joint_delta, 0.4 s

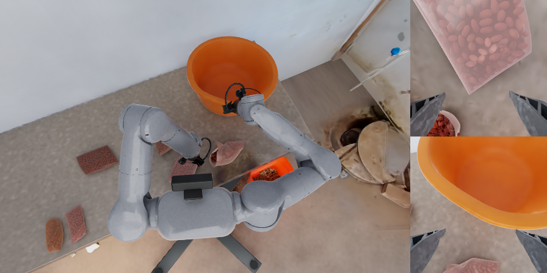R joints -36 -27 45 -122 145 48 -81, 445 -192 297, 52 10 -85, 15 -99 -2, 82. L joints -31 -101 63 -113 26 -12 -11, 282 12 72, 4 -5 -100, 76 65 0, 79. Camera -36 -33 1209, 35 -1 -94, -7 -100 -1

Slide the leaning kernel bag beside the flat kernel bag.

L490478480444789505550501
